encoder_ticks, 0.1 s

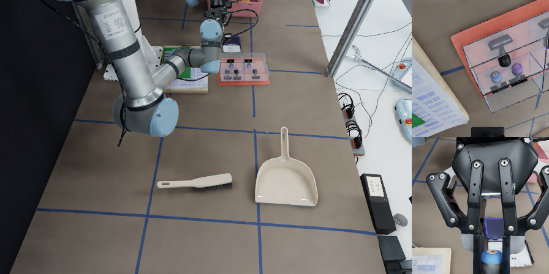R joints 30 -58 89 -29 113 -4, 417 16 158, 10 74 -67, 99 -1 14, 28. L joints -33 -118 -92 -154 -118 -163, 415 40 172, 6 -73 -68, 95 -17 28, 23. Camera 417 -1132 1000, -3 57 -82, 100 6 1
2387,1394,3057,1723,3333,1997,28,1668,702,1002,299,701,191,23

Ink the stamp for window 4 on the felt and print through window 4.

2407,1342,3109,1723,3353,1998,29,1668,703,1000,300,702,191,0
